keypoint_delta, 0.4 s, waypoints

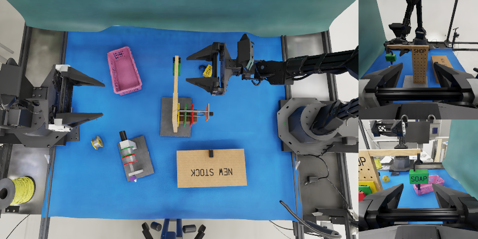R 41 584 264, -100 -2 3, 3 0 100, 60. L -190 480 140, 100 6 0, 0 -1 -100, 65. Camera 771, 1 98 19, 100 -1 0

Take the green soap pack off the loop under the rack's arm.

R493499500500500503502501503 L500500500500500500500500500
